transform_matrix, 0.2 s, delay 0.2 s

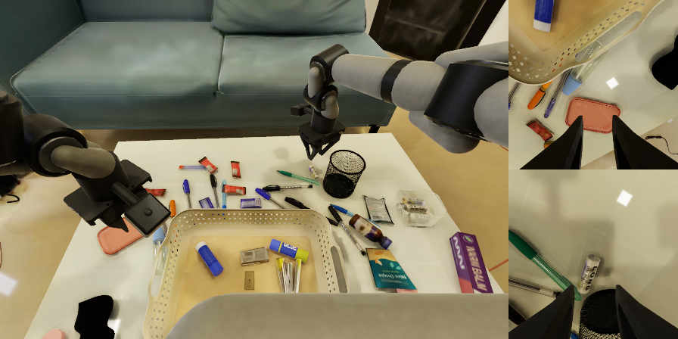R 571 -111 64, 0 -1 -100, 50 -87 1, 34. L 298 270 157, -2 0 -100, -82 57 1, 24. Base. Camera 65 61 529, 69 -1 -72, 0 -100 1
right matrix: 0.867 0.498 -0.001 0.571 0.498 -0.867 -0.010 -0.111 -0.006 0.009 -1.000 0.064; gripper: 0.034
left matrix: -0.566 -0.824 -0.017 0.298 -0.824 0.567 -0.001 0.270 0.011 0.013 -1.000 0.157; gripper: 0.024
base: 0.000 0.000 0.000

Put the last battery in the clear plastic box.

right matrix: 0.863 0.505 0.000 0.569 0.505 -0.863 -0.002 -0.109 -0.001 0.002 -1.000 0.029; gripper: 0.036
left matrix: -0.566 -0.824 -0.017 0.298 -0.824 0.566 -0.001 0.270 0.011 0.013 -1.000 0.157
